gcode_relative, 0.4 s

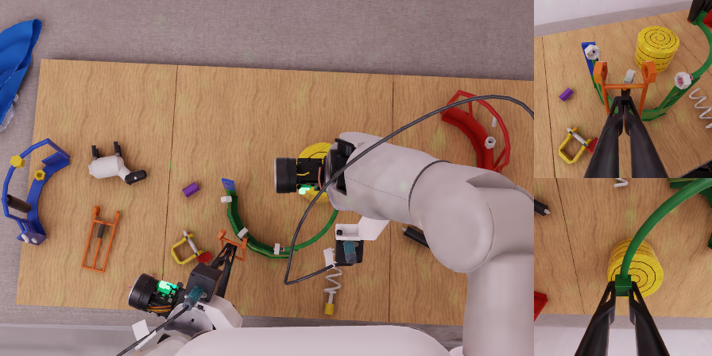R 285 -69 133, -2 -1 -100, 4 100 -1, 11. L 213 71 130, 81 -39 -43, -41 -91 4, 4. Camera 141 26 1058, 18 0 -98, -3 -100 0

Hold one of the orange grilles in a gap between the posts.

T1 G91 G1 X0.0 Y0.0 Z0.0 A0.0 B0.0 C0.0 S0.0
T2 G91 G1 X-3.3 Y-7.3 Z-4.7 A-1.7 B-5.0 C-0.4 S0.0
